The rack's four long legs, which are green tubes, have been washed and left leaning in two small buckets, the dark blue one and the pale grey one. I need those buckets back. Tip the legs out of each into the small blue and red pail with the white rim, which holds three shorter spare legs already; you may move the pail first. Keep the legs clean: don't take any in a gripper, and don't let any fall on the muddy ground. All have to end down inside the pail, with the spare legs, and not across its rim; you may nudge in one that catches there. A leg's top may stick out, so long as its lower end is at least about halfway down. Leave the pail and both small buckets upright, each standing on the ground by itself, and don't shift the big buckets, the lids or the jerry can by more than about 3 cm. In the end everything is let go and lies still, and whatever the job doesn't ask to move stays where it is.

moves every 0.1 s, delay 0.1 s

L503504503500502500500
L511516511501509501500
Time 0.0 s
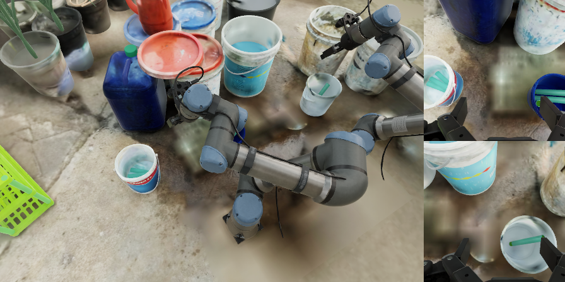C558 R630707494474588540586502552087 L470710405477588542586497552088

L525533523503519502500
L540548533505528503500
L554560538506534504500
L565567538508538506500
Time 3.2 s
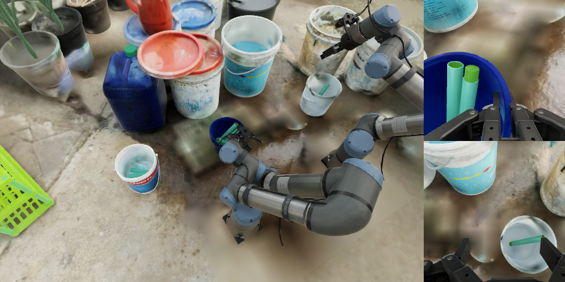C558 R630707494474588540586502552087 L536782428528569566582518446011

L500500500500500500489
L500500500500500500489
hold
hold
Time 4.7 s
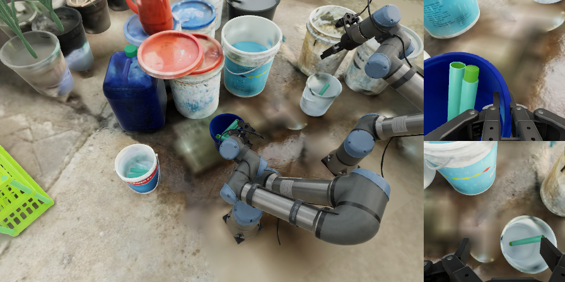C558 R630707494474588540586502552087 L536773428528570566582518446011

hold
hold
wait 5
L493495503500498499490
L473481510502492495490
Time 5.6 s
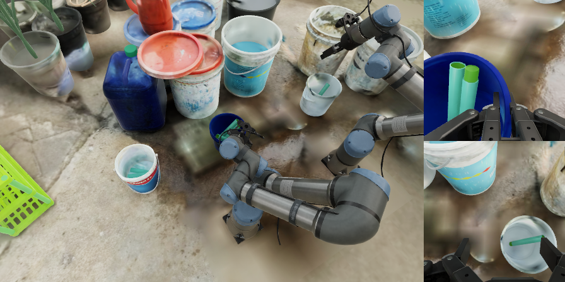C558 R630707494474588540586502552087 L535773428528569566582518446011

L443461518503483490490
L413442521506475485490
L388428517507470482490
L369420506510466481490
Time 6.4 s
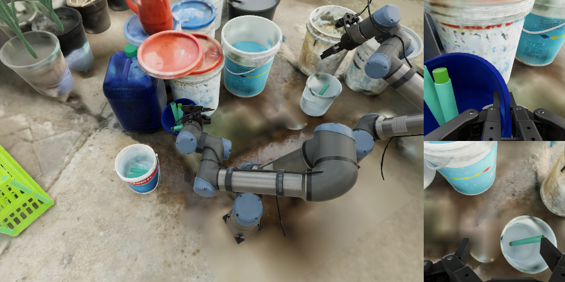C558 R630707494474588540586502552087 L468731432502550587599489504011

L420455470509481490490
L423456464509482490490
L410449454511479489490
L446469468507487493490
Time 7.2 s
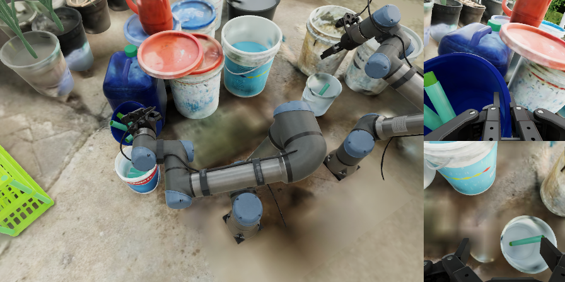C558 R630707494474588540586502552087 L431710415482539590591471530011

hold
L499503498506498495490
L497506496512496491490
L495507494516495487490
L494506494516495487490
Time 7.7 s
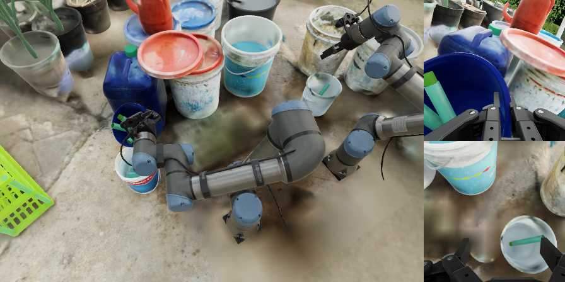C558 R630707494474588540586502552087 L431712414482529594587460530011

L493505493516495487490
L493505492516494488490
L493504491516494488490
L493504490516495488490
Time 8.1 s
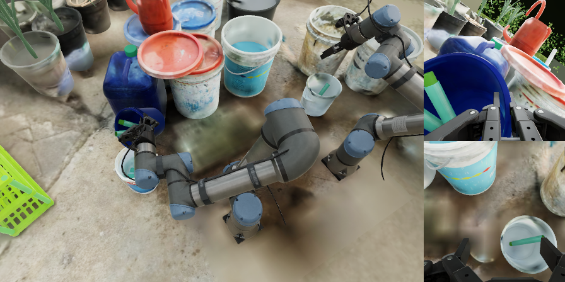C558 R630707494474588540586502552087 L428713411478513597577441525011

L493503490515495489490
L493502490514496491490
L494502492511496492490
L495502493510497494490
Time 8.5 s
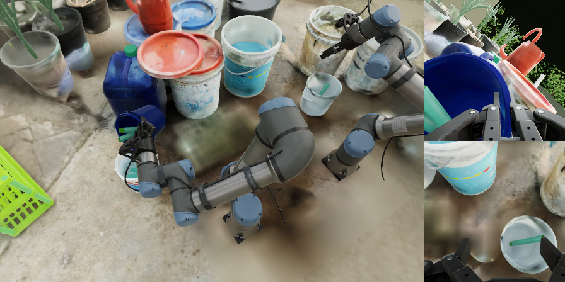C558 R630707494474588540586502552087 L426714408474499597568428517011

L495502494509497494490
L495502494509497494490
L496501494507498495490
L497501494506498496490
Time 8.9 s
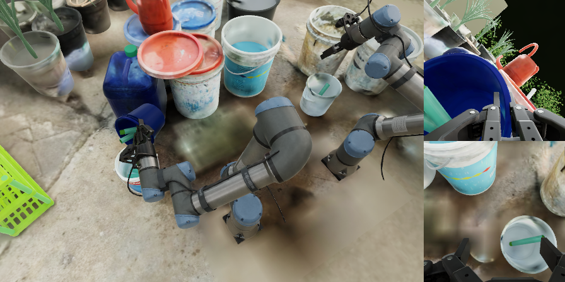C558 R630707494474588540586502552087 L424714406471491595562422512011

L497501494505498496490
L496501495505498496490
L497501496505499497490
L498501496505499498490
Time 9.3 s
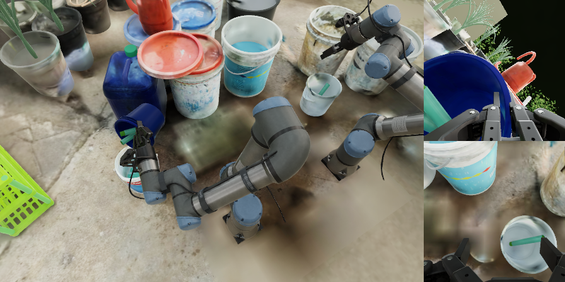C558 R630707494474588540586502552087 L423715404468486594558419508011

L498501496504499498490
L498501497503499498490
L498501497503499498490
L498501497503499498490
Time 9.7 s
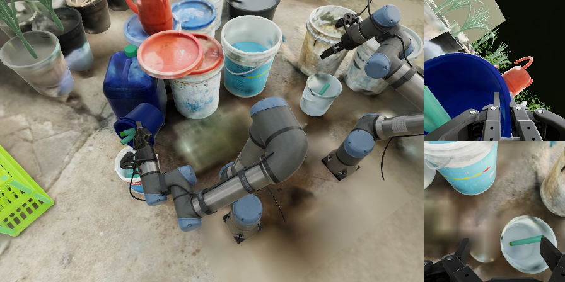C558 R630707494474588540586502552087 L423715403467483593556418505011

L498501497503499498490
L498501497503499498490
L498501497503499498490
L498501497503499498490
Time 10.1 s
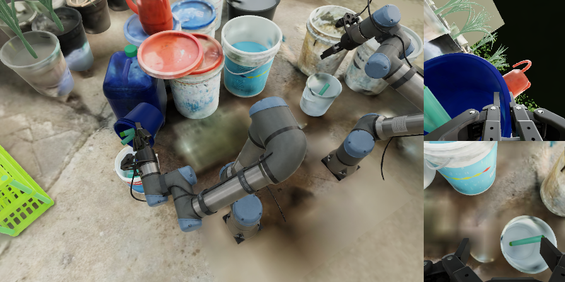C558 R630707494474588540586502552087 L422715402466481592555416503011

L498501497503499498490
L499501497503499498490
L498501497503499498490
L498501497503499498490
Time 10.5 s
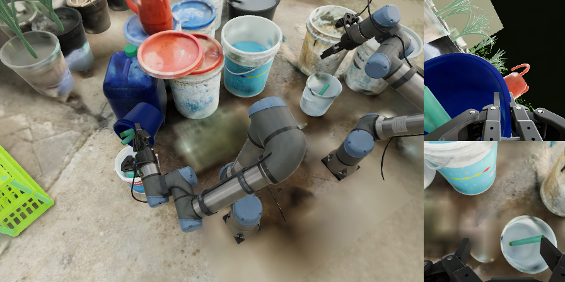C558 R630707494474588540586502552087 L422715402465478591553415500011

L498501497502499498490
L499501498
hold
hold
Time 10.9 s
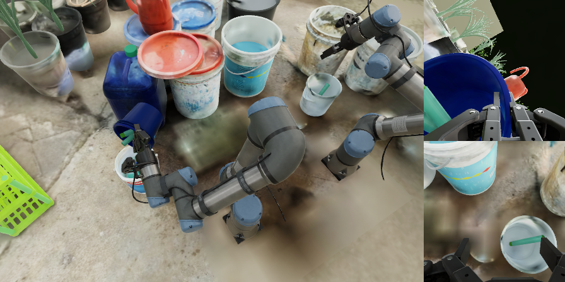C558 R630707494474588540586502552087 L421715401463477590552414499011

hold
L498500496506500494490
L496500494511501489490
L493501490515501486490
L492503489513500488490
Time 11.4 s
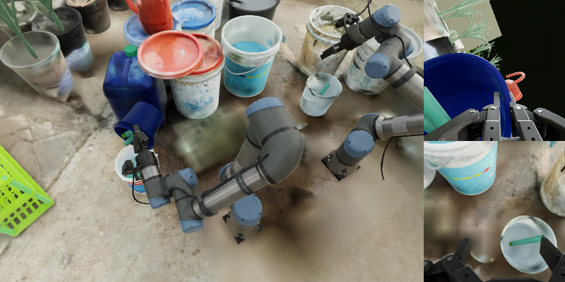C558 R630707494474588540586502552087 L420715399462472588542410490011

L492504487512499490490
L492504487511499491490
L492505487510499492490
L492505488510499492490
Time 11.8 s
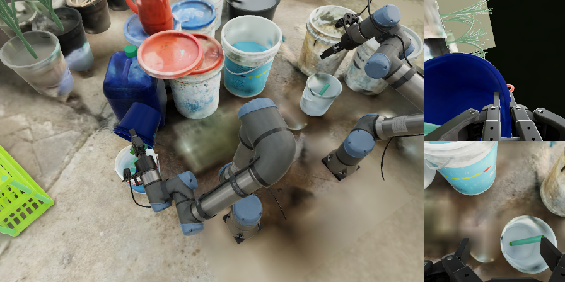C558 R630707494474588540586502552087 L417716395457464583531408477011

L492505488509499493490
L492505487510499494490
L493505487509499494490
L493506487510498494490
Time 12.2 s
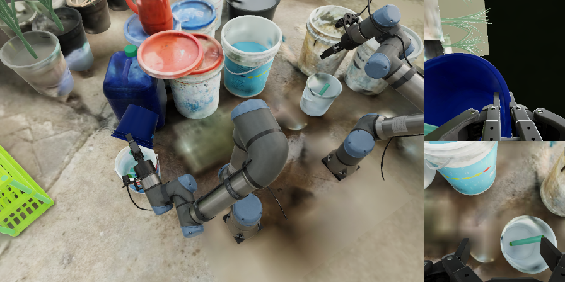C558 R630707494474588540586502552087 L414718390453458578524409466011

L494506487509498494490
L493507487510499495490
L494506487509499495490
L494506487510499495490
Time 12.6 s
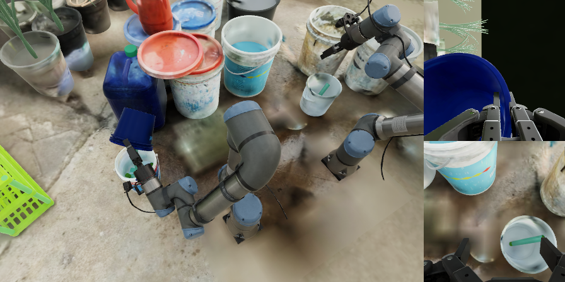C558 R630707494474588540586502552087 L412720385449453572519412456011

L495506487509498495490
L494507487510499495490
L495507487510499495490
L495508487511499495490
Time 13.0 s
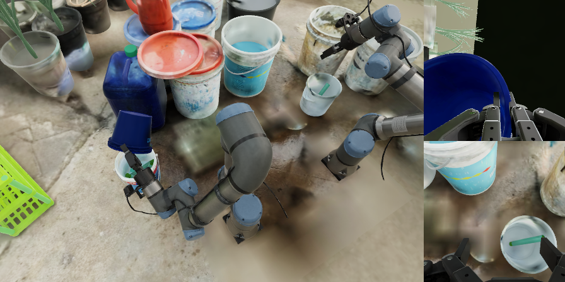C558 R630707494474588540586502552087 L410722381444448565514417446011

L496508487510498495490
L496508488510498495490
L497506493506499497490
L498506494506500497490
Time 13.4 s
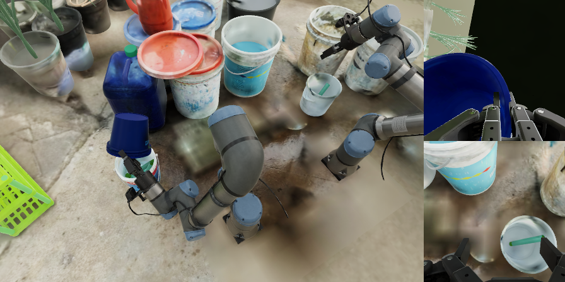C558 R630707494474588540586502552087 L408725376440444557511424437011

L498506494506500497490
L498506492507499497490
L498506493507499498490
L499506494506499498490
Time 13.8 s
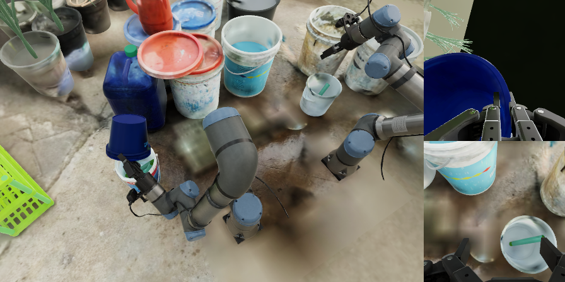C558 R630707494474588540586502552087 L407726374438442552510428431011

L499506495506500497490
L499505495505499497490
L499505496505500498490
L499505496504499498490
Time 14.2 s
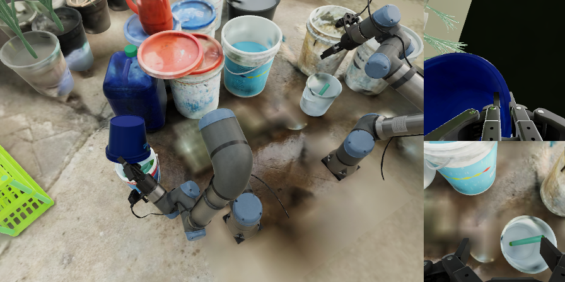C558 R630707494474588540586502552087 L407728372435440547508433427011

L499505497504500498490
L499504497504499498490
L500504498503500499490
L500503498503500499490
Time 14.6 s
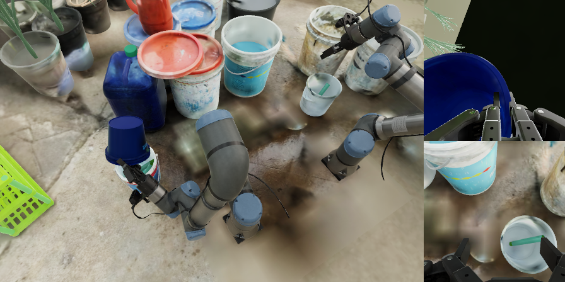C558 R630707494474588540586502552087 L407729371434439545508436424011

L500503498
L500502497502500499490
L500503498502500499490
L500503498
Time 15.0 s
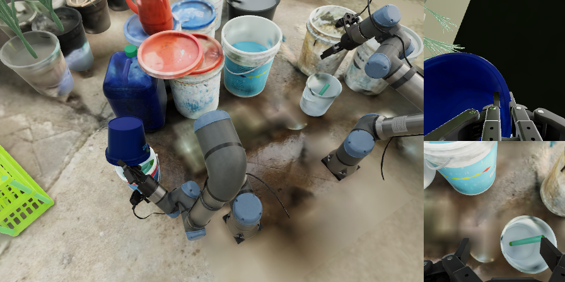C558 R630707494474588540586502552087 L407730370434439543507438422011

L500503498502499499490
L500503499502499499490
L500503498503499499490
L500503499
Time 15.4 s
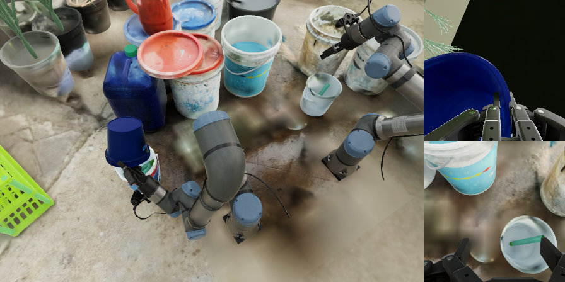C558 R630707494474588540586502552087 L406731369432438541507440421011

L500503499502500499490
L500503499502500499490
L500503498503500498490
L500503498
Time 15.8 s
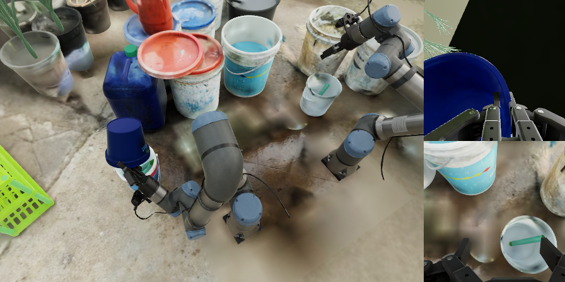C558 R630707494474588540586502552087 L406732368432438539507442419011

L500502499
hold
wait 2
L503496502495500501490
L505492505490499503490
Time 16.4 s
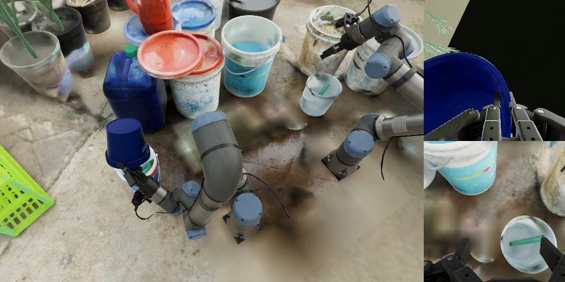C558 R630707494474588540586502552087 L406732368431439539506441419011

L507488506487499504490
L507488506487499504490
L507488506487499504490
L507488507486499504490
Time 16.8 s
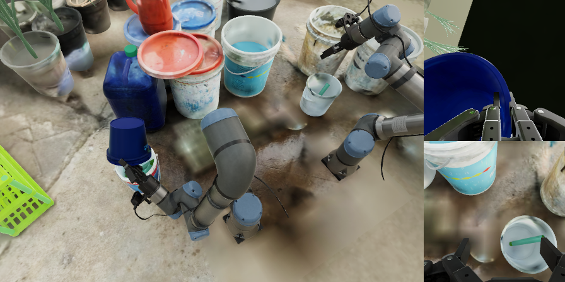C558 R630707494474588540586502552087 L409728371434443548511429430011

L507488507486500504490
L506487507485500504490
L506488507485500504490
L506487507485500505490
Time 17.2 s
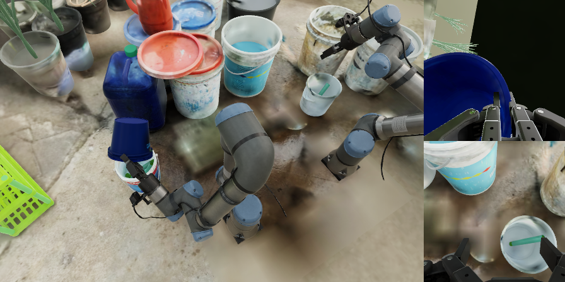C558 R630707494474588540586502552087 L411723373436449558514418445011

L506488507485501505490
L506488508484501505490
L506489508484501504490
L506488508483502504490
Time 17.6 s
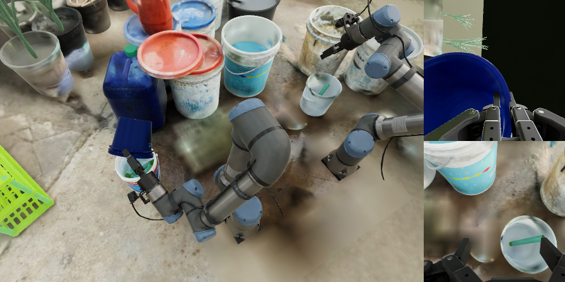C558 R630707494474588540586502552087 L414719376440458568519410462011

L506489508483502503490
L507489508482502503490
L508489509482502503490
L507489508482503503490
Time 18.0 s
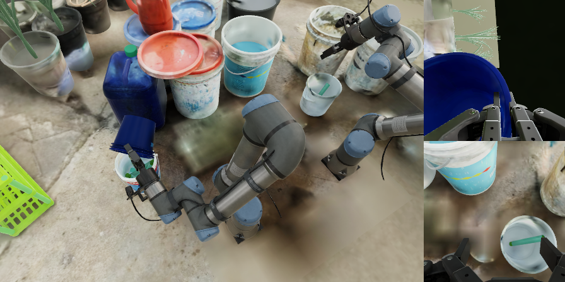C558 R630707494474588540586502552087 L416716379443473578522404482011

L507490508482503502490
L508490507482503501490
L509490507481504500490
L509490506481504499490
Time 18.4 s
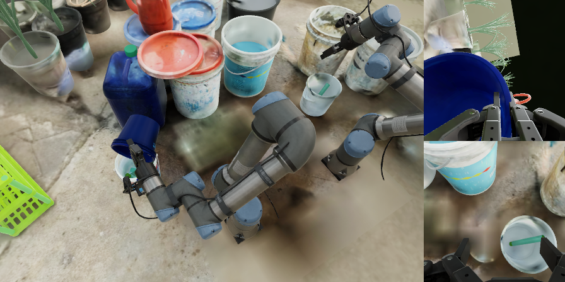C558 R630707494474588540586502552087 L419712382447491584523403504011

L509490506482504498490
L510490505483503498490
L511490505484503497490
L511490504484503496490
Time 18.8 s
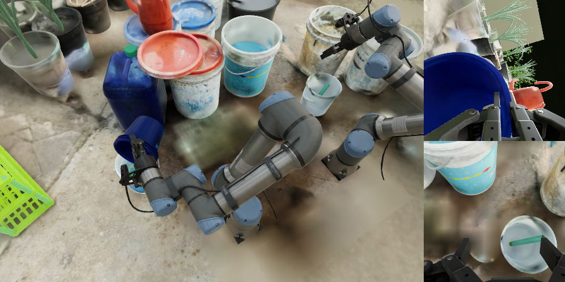C558 R630707494474588540586502552087 L423709384451512586520405524011

L511490504485503495490
L511491503485503495490
L512491503486503495490
L512490502487502494490
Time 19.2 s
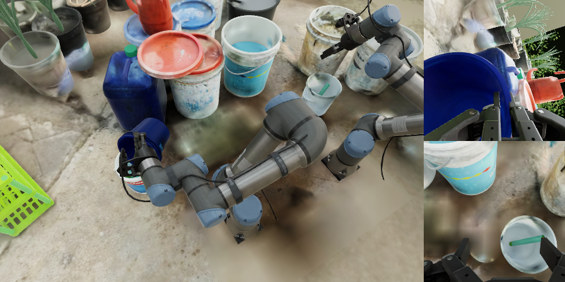C558 R630707494474588540586502552087 L427706385456531584516410541011

L512490501488502493490
L512490500488501493490
L508494500492501496490
L503497501497500499490
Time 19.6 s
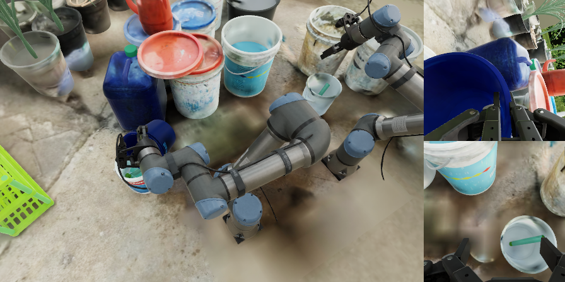C558 R630707494474588540586502552087 L431703385460546579509416554011

L500499501
hold
hold
hold
